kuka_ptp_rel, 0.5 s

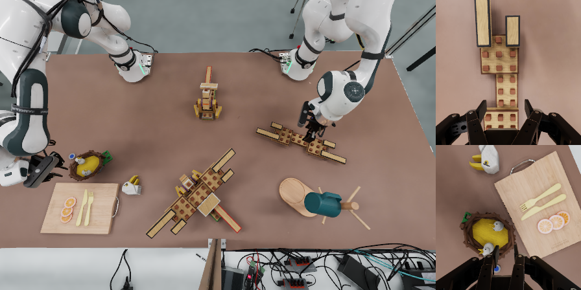R joints 18 36 -38 -93 26 121 -92, 670 -678 173, 1 0 -100, 90 -43 1, 32. L joints -51 8 42 -144 -10 150 111, 462 468 92, 0 -1 -100, -93 38 0, 73. Camera 827 28 939, -34 -2 -94, 0 100 -2

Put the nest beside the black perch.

R: PTP_REL {A1 -1.06, A2 1.40, A3 1.11, A4 0.51, A5 0.33, A6 0.57, A7 -0.91}
R: GRIP(31.7)
L: GRIP(73.5)
